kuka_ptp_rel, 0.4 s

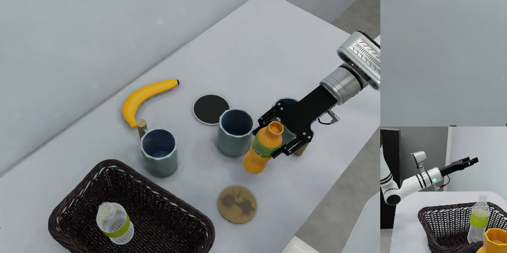R joints -3 78 67 104 -61 49 -97, 252 -92 207, 29 86 -41, 96 -27 11, 46. L joints -19 -120 17 5 53 91 -26, 438 381 243, 92 7 38, 1 -99 15, 62. Camera 174 225 709, 35 -41 -84, -77 -64 0

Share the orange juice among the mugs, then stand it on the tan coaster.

R: PTP_REL {A1 4.45, A2 5.95, A3 -7.87, A4 -4.21, A5 -5.75, A6 -4.58, A7 3.95}
R: GRIP(0.8)
